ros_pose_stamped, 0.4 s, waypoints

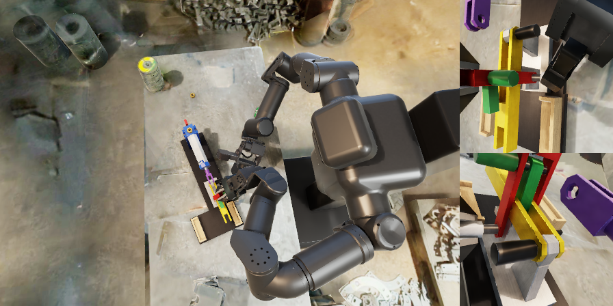R 332 1 53, 49 69 -53, 19 -68 -71, 18. L 375 27 161, 51 9 -86, -29 96 -7, 18. Camera 364 209 1220, -4 -31 -95, -99 12 0
right_pose: {position: {x: 0.3315, y: 0.0013, z: 0.0528}, orientation: {x: -0.874, y: 0.018, z: -0.272, w: 0.401}}
right_gripper: {position: 0.0181}
left_pose: {position: {x: 0.3754, y: 0.0266, z: 0.1606}, orientation: {x: -0.148, y: 0.952, z: 0.007, w: 0.267}}
left_gripper: {position: 0.0181}

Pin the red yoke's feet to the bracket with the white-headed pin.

right_pose: {position: {x: 0.3302, y: 0.0000, z: 0.0535}, orientation: {x: -0.880, y: 0.010, z: -0.256, w: 0.399}}
right_gripper: {position: 0.0000}
left_pose: {position: {x: 0.3758, y: 0.0266, z: 0.1609}, orientation: {x: -0.148, y: 0.952, z: 0.007, w: 0.267}}
left_gripper: {position: 0.0156}
